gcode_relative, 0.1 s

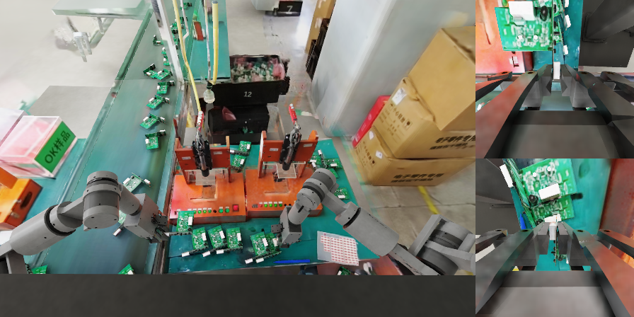R 362 -155 13, 0 6 -100, 100 -2 0, 11. L 347 252 122, 0 -11 -99, -100 -4 1, 11. Base. Camera 106 0 885, 59 1 -81, 0 -100 -1

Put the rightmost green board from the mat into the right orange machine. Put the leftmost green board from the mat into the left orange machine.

T1 G91 G1 X-0.4 Y0.4 Z9.0 A0.0 B0.0 C0.0 S0.0
T2 G91 G1 X0.0 Y0.0 Z0.0 A0.0 B0.0 C0.0 S0.0
